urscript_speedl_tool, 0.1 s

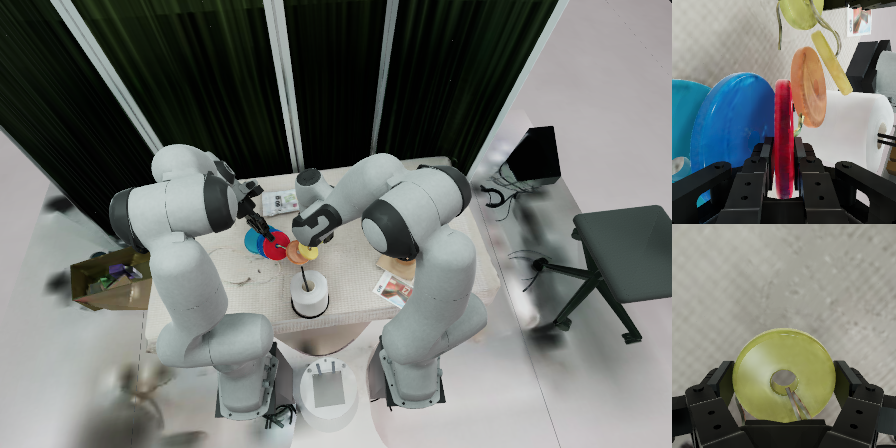R -69 1109 607, 3 100 0, 78 -3 -63, 65. L -230 1058 571, 59 65 -49, 49 -76 -42, 13. Camera 1188, 0 86 51, 100 0 0

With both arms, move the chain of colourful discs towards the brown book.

speedl(in_tool([0.087, 0.099, 0.008, -0.01, -0.01, -0.11]), a=5) # right
rq_move(181) # right
speedl(in_tool([0.084, 0.070, 0.087, 0.01, 0.08, -0.02]), a=5) # left
rq_move(255) # left
